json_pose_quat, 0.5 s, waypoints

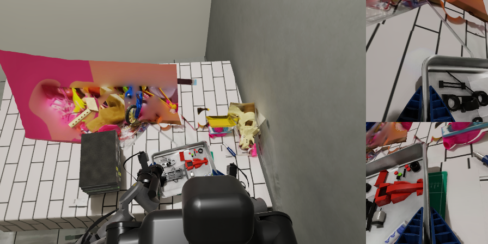R 311 -123 63, 74 38 -55, 18 -91 -37, 10. L 362 180 66, 70 -4 -72, 20 -95 25, 9. Camera 8 44 1285, 43 -2 -90, -5 -100 0
{"right": {"position": [0.311, -0.123, 0.063], "rotation": [0.213, -0.882, -0.002, -0.421], "gripper": 0.010}, "left": {"position": [0.362, 0.180, 0.066], "rotation": [0.079, 0.916, 0.140, 0.368], "gripper": 0.009}}

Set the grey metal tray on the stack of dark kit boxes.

{"right": {"position": [0.384, -0.065, 0.242], "rotation": [0.239, -0.878, -0.058, -0.410], "gripper": 0.000}, "left": {"position": [0.395, 0.242, 0.244], "rotation": [0.058, 0.906, 0.198, 0.371], "gripper": 0.000}}
